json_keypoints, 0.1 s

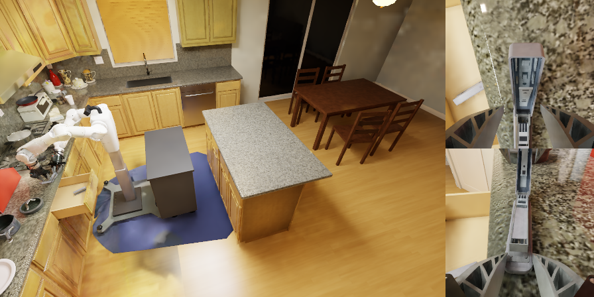R 442 259 7, 12 86 -50, 99 -14 -1, 27. L 466 392 66, 0 -1 -100, 98 -17 0, 36. Camera -608 2021 1444, -22 -74 -64, -96 28 0
{"right": {"points": [427.8, 156.5, 67.7, 418.6, 262.6, 7.6, 465.0, 256.1, 7.3]}, "left": {"points": [465.9, 392.5, 185.8, 493.9, 386.8, 65.9, 438.6, 396.5, 65.7]}}

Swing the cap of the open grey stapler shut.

{"right": {"points": [428.7, 154.9, 66.3, 433.1, 258.8, 5.6, 452.9, 256.0, 5.5]}, "left": {"points": [471.8, 429.0, 180.8, 499.7, 424.1, 60.8, 444.1, 433.5, 60.7]}}
